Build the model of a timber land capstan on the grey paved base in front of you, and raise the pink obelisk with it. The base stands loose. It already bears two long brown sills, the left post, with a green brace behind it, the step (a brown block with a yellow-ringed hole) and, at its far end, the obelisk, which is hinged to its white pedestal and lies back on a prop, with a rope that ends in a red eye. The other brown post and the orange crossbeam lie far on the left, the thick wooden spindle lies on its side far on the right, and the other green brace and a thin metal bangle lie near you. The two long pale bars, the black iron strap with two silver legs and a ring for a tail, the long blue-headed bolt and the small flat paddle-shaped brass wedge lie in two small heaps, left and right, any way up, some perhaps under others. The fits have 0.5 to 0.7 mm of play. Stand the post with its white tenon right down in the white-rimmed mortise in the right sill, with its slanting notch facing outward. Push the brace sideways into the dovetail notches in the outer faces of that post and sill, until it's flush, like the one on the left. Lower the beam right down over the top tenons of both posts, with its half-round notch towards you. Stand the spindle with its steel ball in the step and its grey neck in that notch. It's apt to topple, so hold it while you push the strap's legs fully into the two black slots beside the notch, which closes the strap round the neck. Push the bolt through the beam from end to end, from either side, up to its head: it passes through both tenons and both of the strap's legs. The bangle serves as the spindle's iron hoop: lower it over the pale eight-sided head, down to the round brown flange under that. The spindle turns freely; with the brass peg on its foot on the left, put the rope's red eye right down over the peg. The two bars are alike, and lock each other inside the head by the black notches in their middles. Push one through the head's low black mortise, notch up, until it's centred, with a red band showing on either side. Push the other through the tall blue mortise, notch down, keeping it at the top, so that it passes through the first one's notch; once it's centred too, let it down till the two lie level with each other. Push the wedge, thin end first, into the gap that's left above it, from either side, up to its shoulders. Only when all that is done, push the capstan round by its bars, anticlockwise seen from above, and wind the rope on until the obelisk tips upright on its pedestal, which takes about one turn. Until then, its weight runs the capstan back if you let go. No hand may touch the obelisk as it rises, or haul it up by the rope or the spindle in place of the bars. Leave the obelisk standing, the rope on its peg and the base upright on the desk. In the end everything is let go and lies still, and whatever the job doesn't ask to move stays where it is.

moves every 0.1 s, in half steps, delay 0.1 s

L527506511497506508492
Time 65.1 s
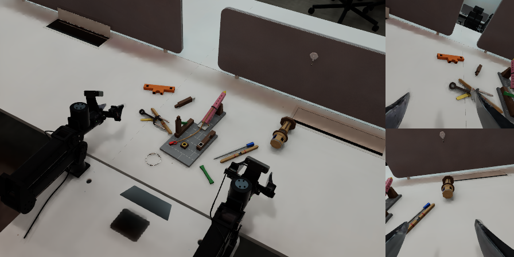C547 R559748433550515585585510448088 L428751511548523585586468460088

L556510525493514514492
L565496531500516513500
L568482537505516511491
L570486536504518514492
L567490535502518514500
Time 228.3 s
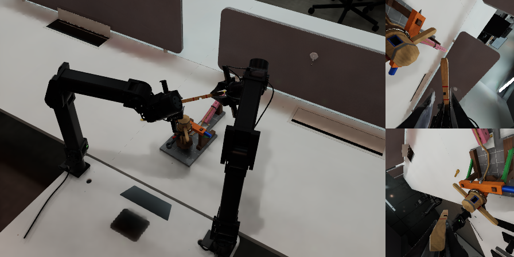C547 R520715484433558546521575437011 L495716478545551574479426564024

L497498504
hold
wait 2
L489504496516520510500
L481510491534540522500
L483506488545554525500
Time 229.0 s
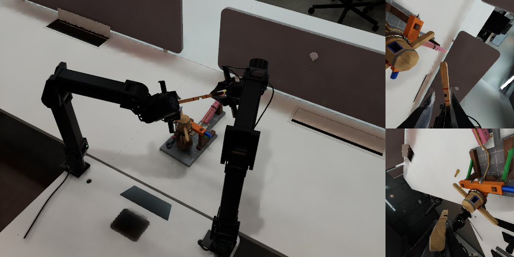C547 R520715484433558546521575437011 L492717478548548573486422561024

L487502486549556525500
L488504484548558526500
L489506481548558528500
L489506481548560528500
L487508482550560527500
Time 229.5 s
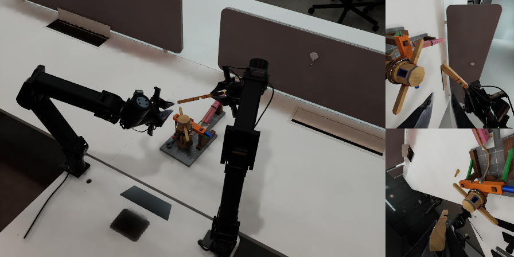C547 R520715484433558546521575437011 L486720476569536563525407526024

L488508479550560527500
L488508479550560527500
L485510478550560527500
L485512478550560527500
L483516477551560529500
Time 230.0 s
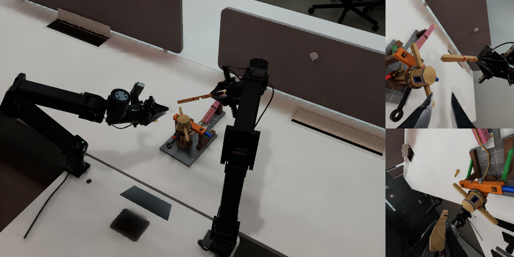C547 R520715484433558546521575437011 L481722473585533541545414476024

L482518475549560530500
R496516482520492506490 L479520474549562530500
R493532461541484512490 L479520474549562530500
R483538455557478513490 L479514474550562527500
R473538455562476511490 L477514475550562527500
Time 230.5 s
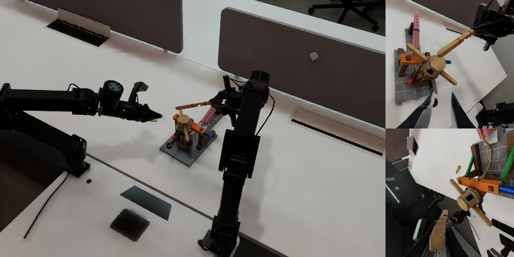C547 R518721478427548549519583448011 L475726470588544517542443430024

R442538456557478509490 L476516476550562527500
R420538456550482508490 L476516476548562526500
R416528466538488506490 L478514477542558524500
R425520477529492506490 L480512481538552520500
R448512489520498504490 L486510484526538514500
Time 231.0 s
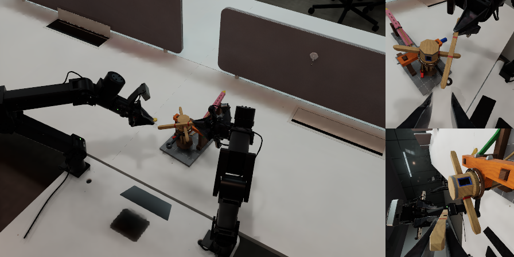C547 R502732466416523550517597483011 L469729467580560499514480403024

R468510497512502501490 L491506486518528509500
R488502503506504499490 L498500490508518503500
R498500505 L502498490502510499500
R503500507 L505498491499506498500
R503504507 L506496493
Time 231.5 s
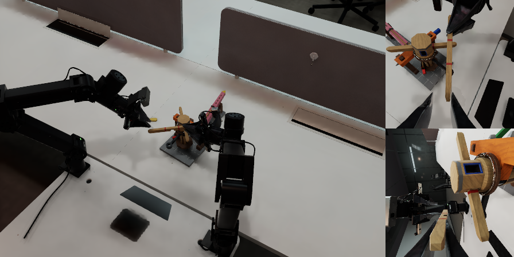C547 R496733464415518550515598490011 L467731466575566495501491400024

R503504507 L505496496
R503504505 L505496496
L504496494
L503496496
L504496498
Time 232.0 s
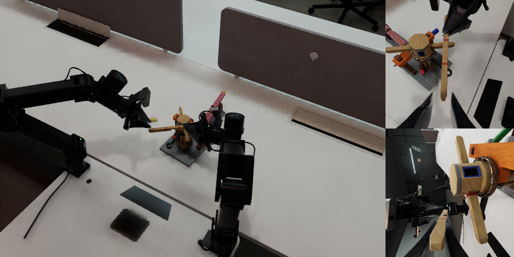C547 R496733465416518551516598490011 L467730465575566493499491400024

hold
hold
hold
hold
L513512499
L526522499
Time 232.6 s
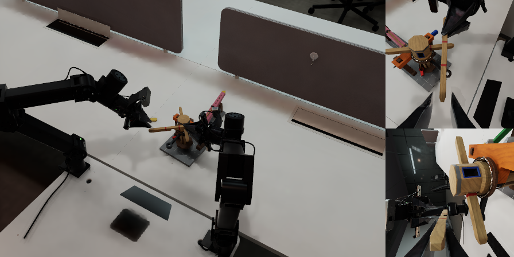C547 R496733465416518551516598490011 L467730465575565493499491400024

L529526500
L517516503
L512514503
L512516503
L512518503
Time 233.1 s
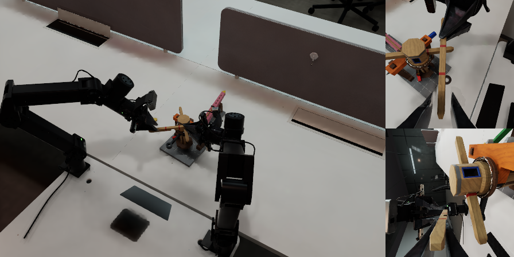C547 R496733465416518551516598490011 L473734464576565492497491400024

L512514503500498500500
L508510503
L507510501
L509514500
L509516500
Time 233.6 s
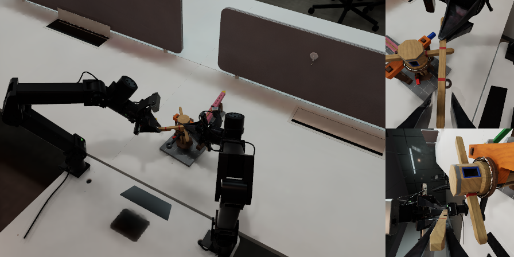C547 R496733465416518551516598490011 L475736464576564492497491400024

L505510502
L502506504
L500504504500498500476
L497504504500498500476
L498504501498498501489
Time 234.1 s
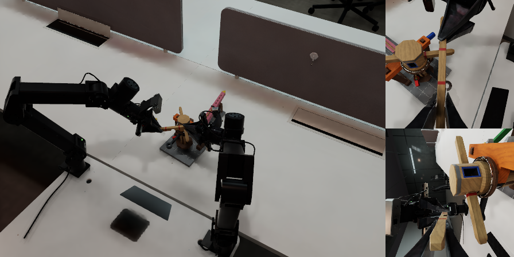C547 R496733465416518551516598490012 L476737464576564492497491400010

L497504499499498503492
L497504499499500503492
L498504501499498503492
L498504501
L498504501
L498504501
L498504501
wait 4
R500498500502500499514
R500498500502500499514
R514496491500498500510
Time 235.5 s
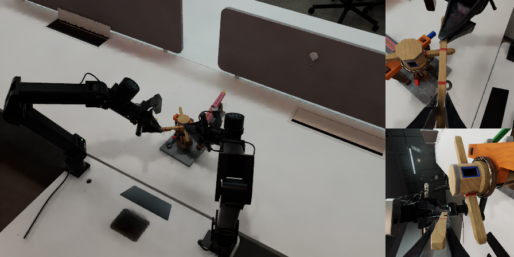C547 R496734465416519551516598490018 L476738464575565493499490400010

R524494485 L502494499
R524494480 L504494498
R510496484 L504494498
R508496485 L503496501
R511496486 L503496501
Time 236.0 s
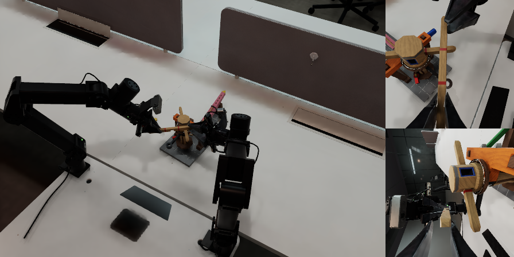C547 R501733463416519552516598490024 L476738464575566493499490401010

R511496486 L502496499
R509498487 L502496499
R509498487
R511496486
R506498489
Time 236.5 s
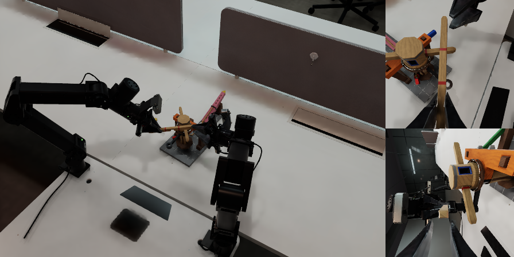C547 R504732461417519552516598490024 L476738464575565493499490400010

R500498491
R497498493
R497498495
R497498495
R497498495
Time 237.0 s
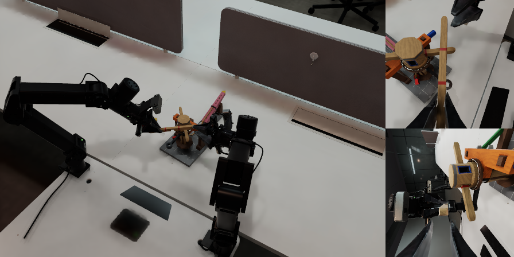C547 R504732460416519551516598490024 L476738464575565493498490400010

R498500496
hold
hold
hold
L471500505501496502491
L440500508503492505491
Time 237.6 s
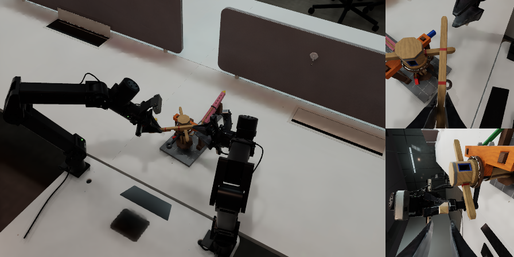C547 R504732460416519550516598490024 L475737464576565493499490400010

L434506509504492509491
L436516514504488514491
L440520517505486515491
L444520517507488514491
L456518514505490511491
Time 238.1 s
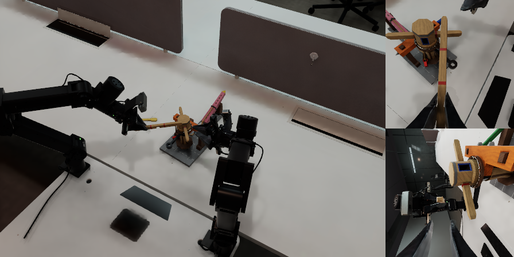C547 R504732460416519550516598490024 L462737467573568500506494400010

L472524515503490512491
L485526516503490512491
L491526518505490511491
L492522515504490509491
L493520514503492507491
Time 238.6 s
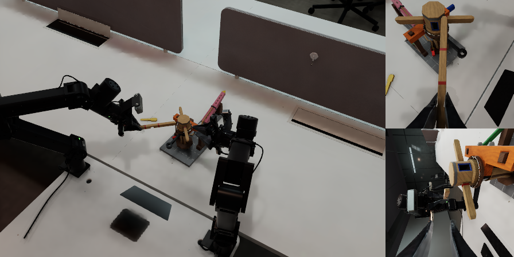C547 R504732460416519550516598490024 L458740470569572507512498401010

L493520514501492506491
L493518514503492505491
L495516513503492505491
L497510508502494504491
L498508505
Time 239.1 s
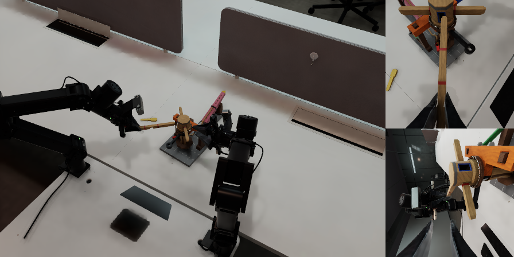C547 R504732460416519550516598490024 L457743472566574511516500401010

L497506504
L497506504
L497504504
L497504504
L497504504
L498504501
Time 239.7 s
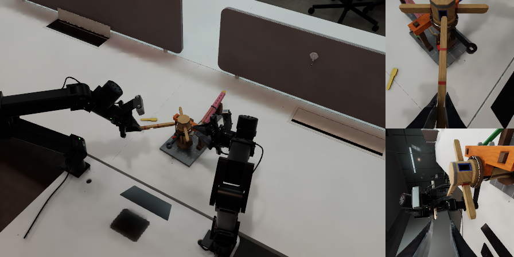C547 R504732460416519550516598490024 L457744472565575511517500401010

hold
hold
hold
L507498501
L513498505
L515496504
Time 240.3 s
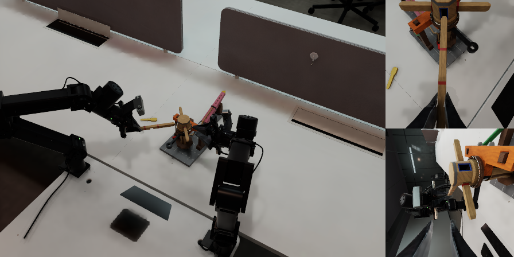C547 R504732460416519550516598490024 L457745472564576512518500402010

L513492505
L512492503
L512492501
L512494501
L514494502
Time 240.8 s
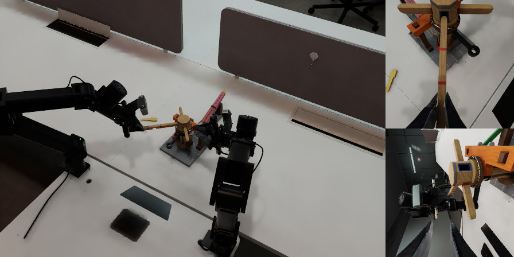C547 R504732460416519550516598490024 L459745473564576512518500402010

L514494502
L517492503
L512492503
L507492501
L503494501
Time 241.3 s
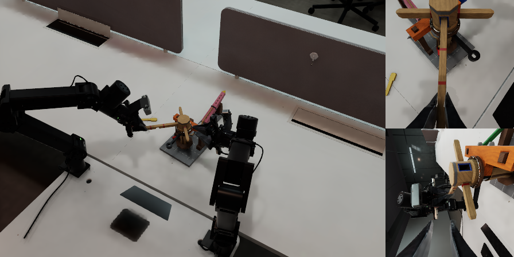C547 R504732460416519550516598490024 L462745473564576512518500402010

L503494501
L503494501
L503494501
L502496499
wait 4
L507498501500500500507
L512498503
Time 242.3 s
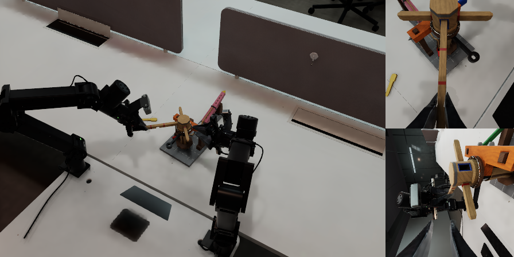C547 R504732460416519550516598490024 L462744473565575512518500402010

L517500503
L517498503
L517498503502498499500
L517498503
L522498505
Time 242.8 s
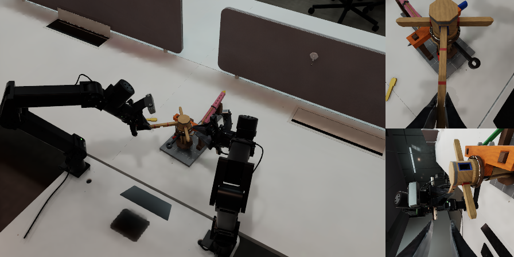C547 R504732460416519550516598490024 L466744474564575512518501402010

L529498504
L533498504
L534498506
L532498507
L532498507
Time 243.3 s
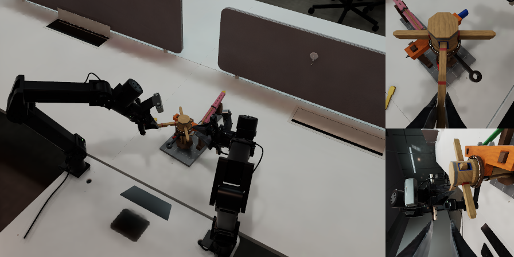C547 R504732460416519550516598490024 L472744475564575513518501402010

L533498504
L533498504
L529498506
L527498505
L521498503
